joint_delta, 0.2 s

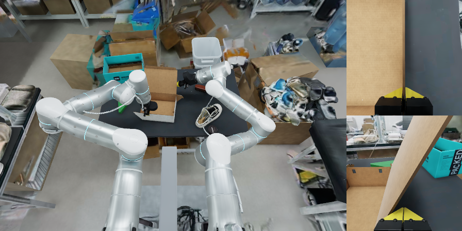R joints 19 68 -8 112 -66 38 41, 860 -21 163, 12 84 -52, 99 -14 0, 0. L joints 107 76 11 117 82 22 -31, 632 205 87, 0 0 -100, -99 13 0, 3. Camera -117 -18 1266, 53 2 -85, 0 -100 -2

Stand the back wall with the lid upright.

R498505501507499500502500 L500499502499501499501497
